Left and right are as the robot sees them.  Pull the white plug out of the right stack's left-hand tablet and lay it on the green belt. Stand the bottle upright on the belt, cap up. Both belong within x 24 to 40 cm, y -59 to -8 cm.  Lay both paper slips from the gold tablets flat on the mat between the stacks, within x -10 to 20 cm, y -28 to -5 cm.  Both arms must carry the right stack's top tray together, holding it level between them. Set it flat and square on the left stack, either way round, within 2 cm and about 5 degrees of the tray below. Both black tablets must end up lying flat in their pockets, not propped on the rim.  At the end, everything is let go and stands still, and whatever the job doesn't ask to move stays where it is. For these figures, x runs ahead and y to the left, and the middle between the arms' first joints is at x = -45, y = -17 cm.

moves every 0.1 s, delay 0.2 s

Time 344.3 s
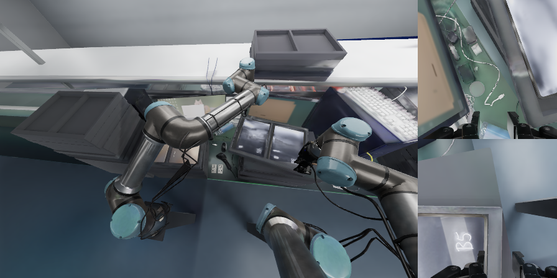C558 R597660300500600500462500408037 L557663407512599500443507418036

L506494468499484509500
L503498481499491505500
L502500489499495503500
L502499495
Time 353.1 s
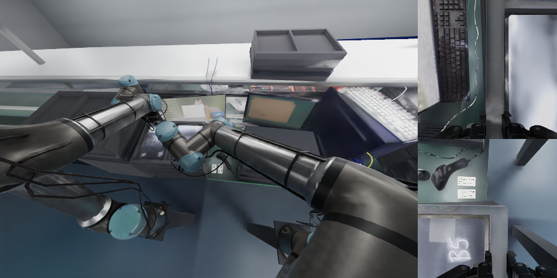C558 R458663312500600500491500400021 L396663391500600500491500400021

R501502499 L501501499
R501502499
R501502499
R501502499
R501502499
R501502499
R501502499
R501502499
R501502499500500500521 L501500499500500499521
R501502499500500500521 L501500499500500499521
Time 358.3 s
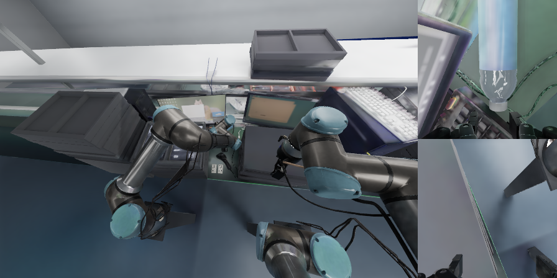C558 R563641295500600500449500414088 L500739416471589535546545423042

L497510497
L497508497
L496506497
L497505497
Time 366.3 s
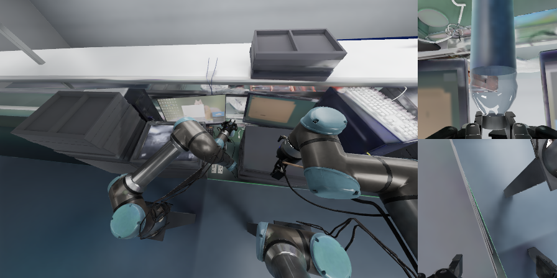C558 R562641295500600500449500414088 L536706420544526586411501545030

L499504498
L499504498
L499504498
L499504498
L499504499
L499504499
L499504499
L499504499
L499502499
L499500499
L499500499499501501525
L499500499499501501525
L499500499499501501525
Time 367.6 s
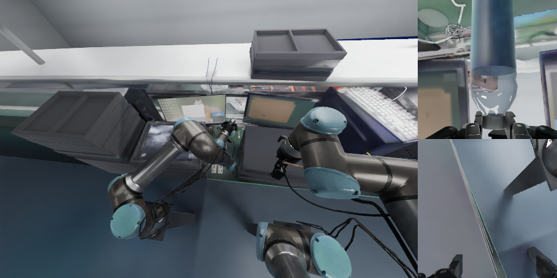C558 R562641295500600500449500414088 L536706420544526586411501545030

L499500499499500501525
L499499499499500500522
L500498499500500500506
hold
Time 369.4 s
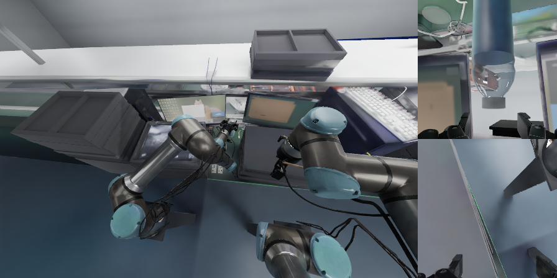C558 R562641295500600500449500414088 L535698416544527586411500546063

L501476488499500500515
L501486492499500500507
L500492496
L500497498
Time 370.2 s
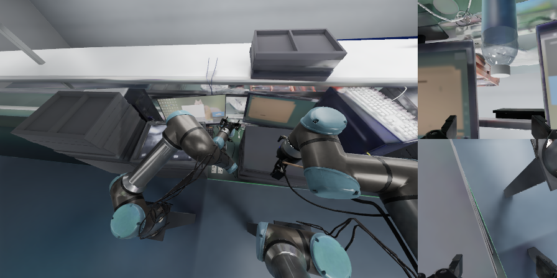C558 R562641295500600500449500414088 L535689411544527586411501546088

hold
hold
hold
hold
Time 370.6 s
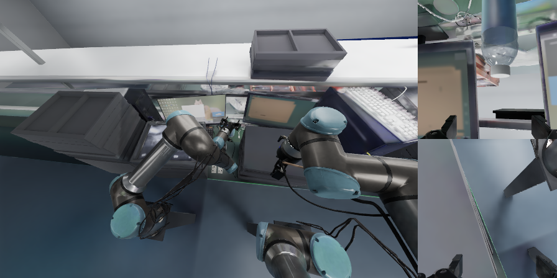C558 R562641295500600500449500414088 L535689411544528585411501546088

hold
hold
hold
hold
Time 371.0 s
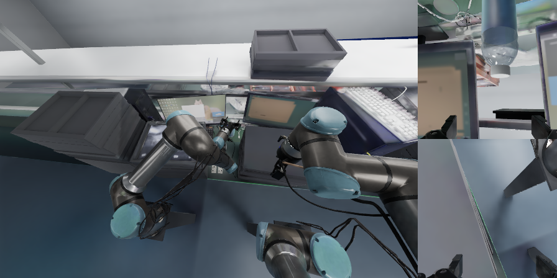C558 R562641295500600500449500414088 L535689411544528585411501546088

hold
hold
hold
hold
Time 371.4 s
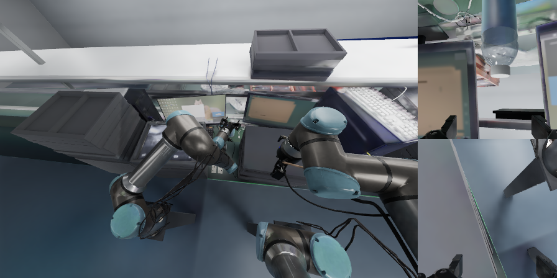C558 R562641295500600500449500414088 L535689411544528585411501546088

done
